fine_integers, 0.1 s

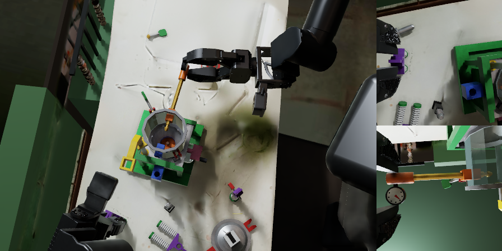R 422 -226 188, 97 24 -2, 4 -5 100, 52. L 510 176 107, -3 -25 -97, -99 16 -1, 21. Camera 304 198 1105, 8 -29 -96, -97 -26 0
42213,-22612,18833,11534,13791,14141,5193,51024,17573,10706,19076,-22364,2543,2060

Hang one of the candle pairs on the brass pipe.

42216,-22615,18829,11527,13789,14148,3810,51022,17552,10707,19076,-22373,2533,1700
